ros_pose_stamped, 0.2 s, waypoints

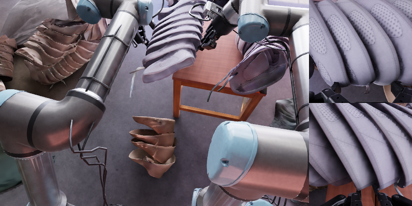R 608 -178 503, 13 43 -90, 95 -31 -1, 22. L 668 11 508, -14 -48 -87, -96 29 0, 88. Camera 5 -4 1206, 47 3 -88, -6 -100 -7
right_pose: {position: {x: 0.6081, y: -0.1780, z: 0.5030}, orientation: {x: -0.789, y: -0.571, z: -0.183, w: 0.137}}
right_gripper: {position: 0.0221}
left_pose: {position: {x: 0.6677, y: 0.0107, z: 0.5078}, orientation: {x: 0.575, y: -0.776, z: 0.154, w: 0.206}}
left_gripper: {position: 0.0876}

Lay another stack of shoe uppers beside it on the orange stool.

right_pose: {position: {x: 0.6318, y: -0.2529, z: 0.4782}, orientation: {x: -0.788, y: -0.569, z: -0.187, w: 0.139}}
right_gripper: {position: 0.0218}
left_pose: {position: {x: 0.6900, y: -0.0718, z: 0.4820}, orientation: {x: 0.572, y: -0.778, z: 0.156, w: 0.209}}
